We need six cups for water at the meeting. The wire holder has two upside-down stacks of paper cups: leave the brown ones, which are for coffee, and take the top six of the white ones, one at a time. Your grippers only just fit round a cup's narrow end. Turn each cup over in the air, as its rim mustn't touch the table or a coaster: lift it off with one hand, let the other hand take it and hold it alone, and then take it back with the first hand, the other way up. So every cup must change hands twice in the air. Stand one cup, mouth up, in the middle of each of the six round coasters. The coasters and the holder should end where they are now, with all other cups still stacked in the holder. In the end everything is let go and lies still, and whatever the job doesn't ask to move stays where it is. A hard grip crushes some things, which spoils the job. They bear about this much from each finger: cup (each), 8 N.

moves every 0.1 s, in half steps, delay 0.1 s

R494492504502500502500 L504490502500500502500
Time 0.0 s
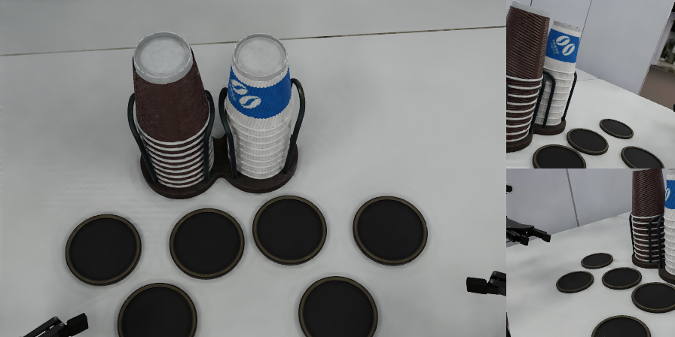C562 R549669293410535526533515593064e584620242 L458667285580528552559472424063e435619226

R487484507504502504500 L506478506498500506500
R471462514507502509500 L528464526497498510500
R457448519511504513500 L547454543497498514500
R438426526500510524500 L576448565497498518500
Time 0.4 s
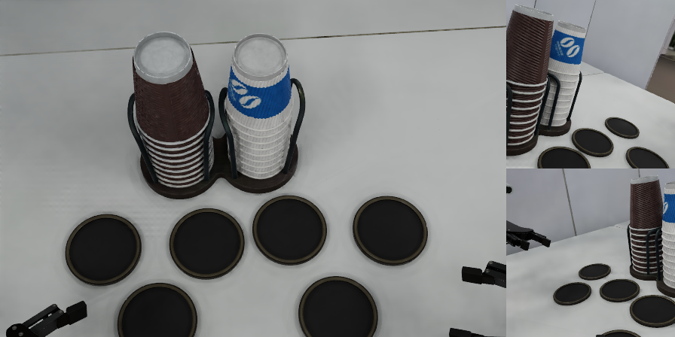C562 R545662296409529530535512593064e580621240 L462661290577536553563474427063e442621224

R426412531484514533500e441510484 L589448580494498522500e506510412
R418406532467516544500e480516436 L600438593494494522500e500506446
R425408535454518549500 L603432600496496524500e501500508
R452424531440520550500 L583440604498498526500
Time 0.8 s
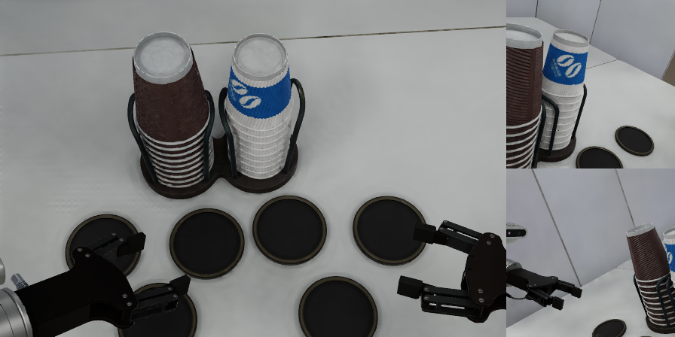C562 R527642303407508536535552578064e574624233 L481650310568553551569480430063e447621225

R462438527430516549500 L564450609496498528500
R473460518421510547500 L560444617498500528500
R485474513417506544500 L554442622496500528500e472440638
R494488506415502540500 L543444623496500528500e474416643
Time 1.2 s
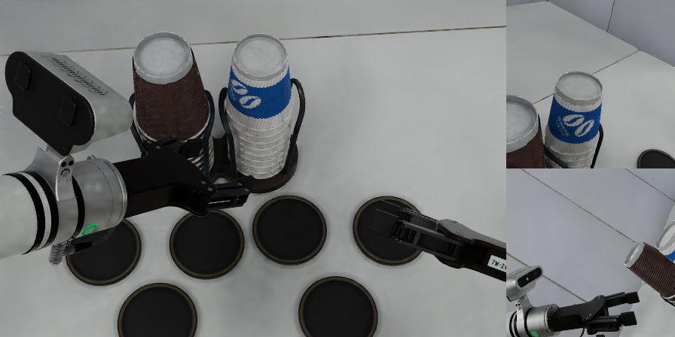C562 R522634307408500540516592537064e576624227 L492642329558566549573485433063e447614243

R498496502413500538500 L533442627498500530500
R502500500411500538500e527498488 L528456612498498526500
R500500500411500538500e533496486 L531464594498500522500
R510504503411502536500 L518490557499498516500
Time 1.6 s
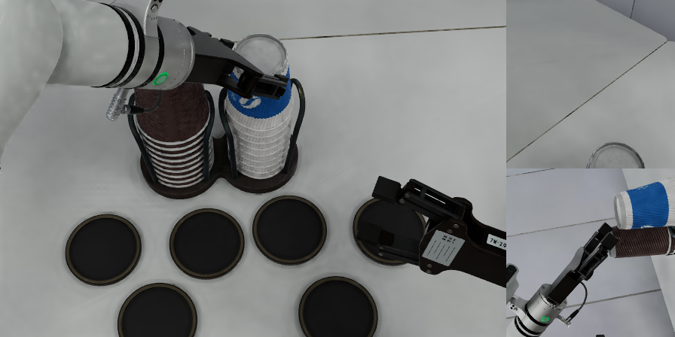C562 R522634307408500540484591462064e578624226 L498635352543577547576497435063e448597265

R506502502411502538500 L512498535501500512500
R502500502413500538500 L503508512500500506500
R500500500415500536500e531494492 L502498506
R500500500424500533500e537492489 Le490494503
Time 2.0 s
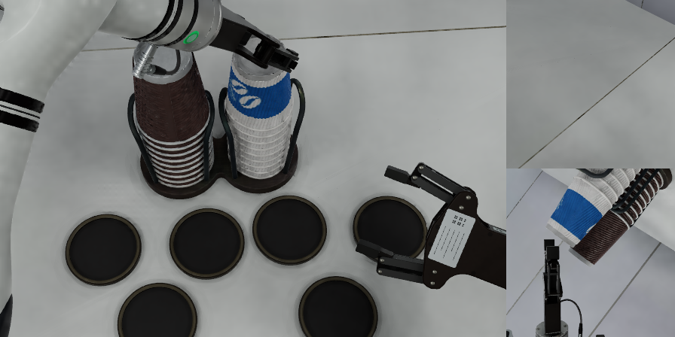C562 R521634306408500539466549420064e581623225 L499636355540579547576500435063e450591270

R510502503428502529500 Le488492503
R506502502442502524500 L496498502
R502500500457500519500
R502500500477500510500e518494497
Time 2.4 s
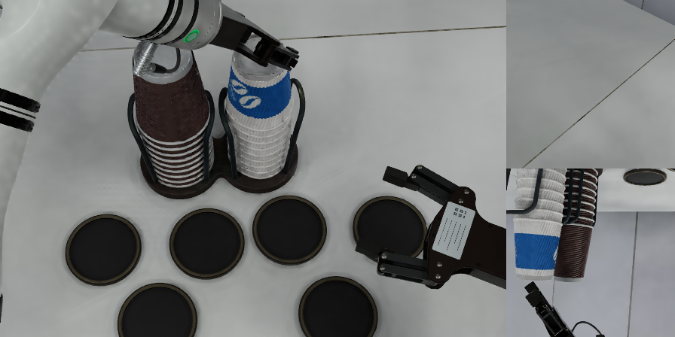C562 R522634307408500540460502408064e586623224 L499635355540578547576500435063e449591270

Re518496497
R504502502
hold
hold
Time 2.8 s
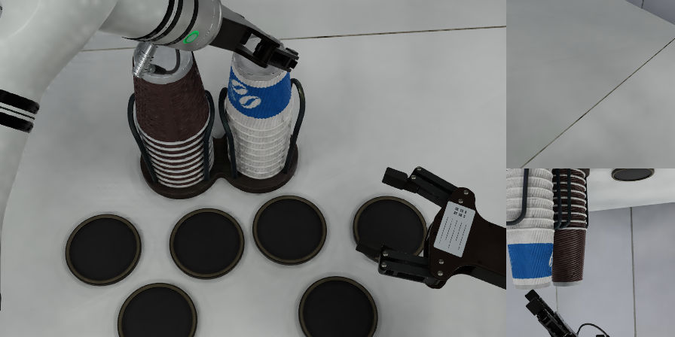C562 R522634307408500540460500408064e587622223 L499636355540579547576500435063e449591270

hold
L500508502
L502514502
L502522498
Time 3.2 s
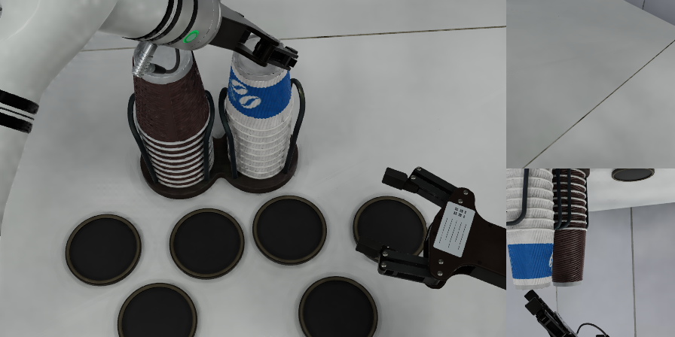C562 R522634307408500540460500408064e588622223 L499637355540578547576500435063e449592269

Re520494497 L502526498
Re524492498 L500526498
R506502502 L502522498
R500500500 L502514498
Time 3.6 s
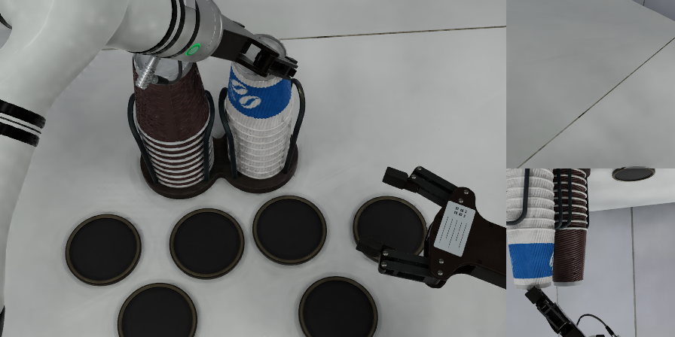C562 R523634307408500540460500408064e590621223 L499641355540578547576500435063e449593269

L502510498
L500506500500500502488
Re518494499 L500506500498500502488e492494503
Re516494499 L502502500500500500492e492494503
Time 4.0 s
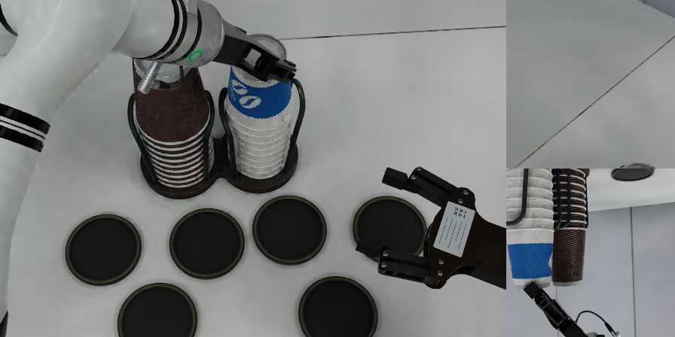C562 R522634307408500540460500408064e591621223 L499642355540579547576500435056e449593268

R504502502
hold
hold
L500490498500500500506
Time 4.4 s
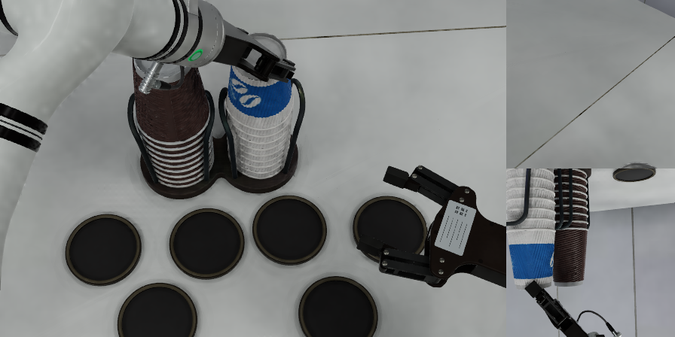C562 R522634307408500540460500408064e592621223 L499642355540579547576500435056e448592269

L500478498
L500444502
L502416502
Re516494499 L502388494
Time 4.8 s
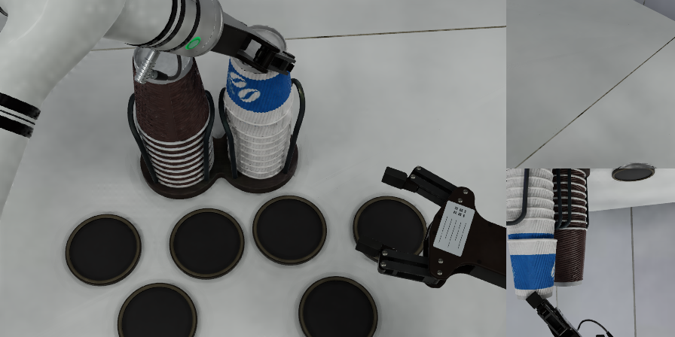C562 R522634307408500540460500408064e593620223 L499630354540579547577499436056e447588271

Re518492499 L503376482500500498500
R498500504 L505428434498494496500
R488500503 L506488390497488492500
R469498510 L499548366490488493500
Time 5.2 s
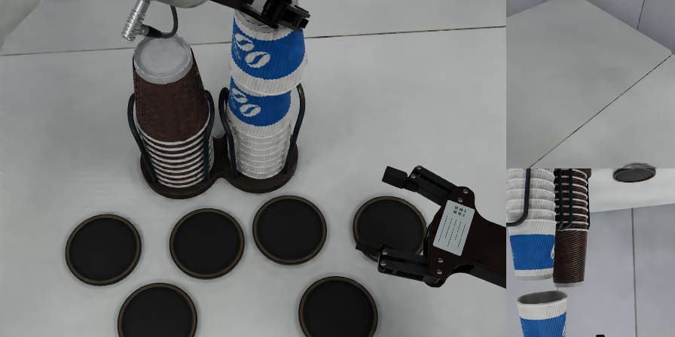C562 R521634307408500540460500408064e593620223 L501617343541577548579496439056e446589270

R455498517 L501560372493488491500
R447496518 L503562394495490492500e499584430
R447494518e498500522 L502560414495490492500
R461494513e507496519 L500546450494492494500
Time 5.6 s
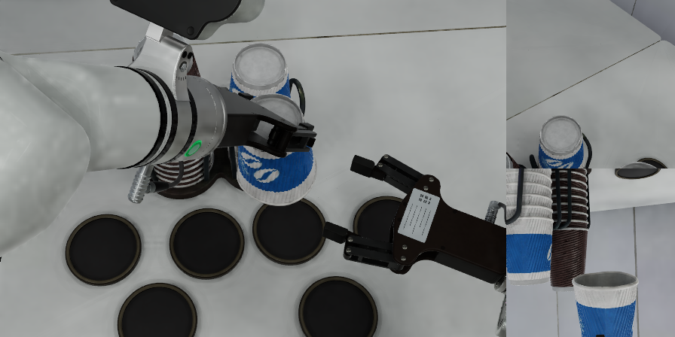C562 R512634311408500540460499408064e591621226 L501628321541577549584489446056e444604259

R479496511 L502536474496496496500
R490500505 L501518492e477502490
R494500500 L502506494e478494500
L496498502
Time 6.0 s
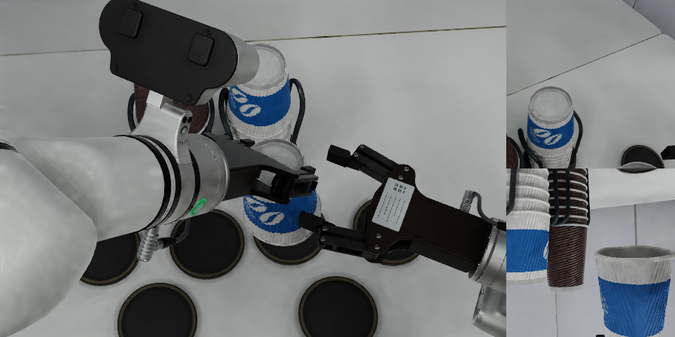C562 R510634312408500540460500408064e591621228 L501633318542577548584487448055e443609253

hold
hold
hold
hold
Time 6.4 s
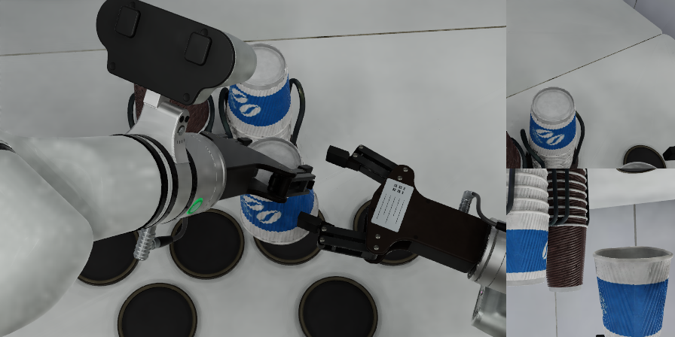C562 R510634312408500540460500408064e591621228 L501632318542577549584487448055e442608253

hold
hold
hold
R490500503
R479500509
